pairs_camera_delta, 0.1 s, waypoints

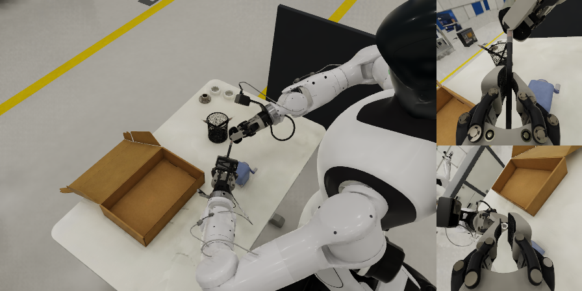R 49 -27 1220, -86 50 -8, -18 -16 97, 10. L 30 50 1227, 13 -77 62, 97 24 9, 7. Camera 1126, 0 -64 -77

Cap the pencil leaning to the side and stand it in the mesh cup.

R: position x=+0 y=+1 z=+1 rotation rx=-0.3 ry=+0.2 rz=-0.4 grip=-10 | L: position x=+0 y=+0 z=+0 rotation rx=-0.2 ry=+0.0 rz=+0.1 grip=+29
